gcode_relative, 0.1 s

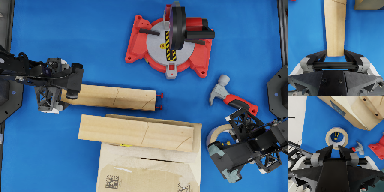R -139 -251 102, -1 -1 -100, 86 51 -1, 20. L 4 237 23, -3 -26 -96, -100 7 1, 61. Camera -178 7 784, 23 0 -97, 2 -100 1

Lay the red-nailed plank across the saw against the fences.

T1 G91 G1 X0.0 Y0.0 Z0.0 A0.0 B0.0 C0.0 S19.0
T2 G91 G1 X1.1 Y-1.7 Z7.6 A-0.2 B-0.1 C-0.2 S45.0
